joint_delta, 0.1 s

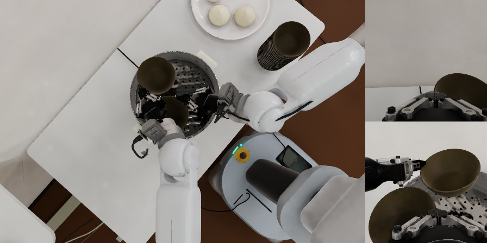R joints 23 60 -66 105 126 -4 56, 575 72 292, 65 34 -68, 26 -94 -22, 3. L joints -4 -44 43 -97 -103 22 -37, 682 125 293, 77 -29 -58, -19 -96 22, 3. Camera 482 159 1201, 4 -5 -100, -73 -68 0

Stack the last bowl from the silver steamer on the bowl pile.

R500498501502500500500497 L499501499500499500501497
